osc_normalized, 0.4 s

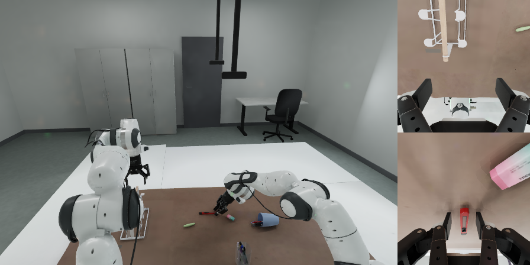R 645 -10 14, 2 57 -82, -100 3 0, 42. L 513 436 337, -15 -3 -99, 5 -100 3, 88. Camera -411 180 976, 93 -7 -36, -7 -100 0

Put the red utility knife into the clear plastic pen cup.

[0.000, 0.000, 0.000, -0.008, 0.004, -0.001, 0.96, 0.000, 0.000, 0.000, 0.000, 0.000, 0.000, -0.99]
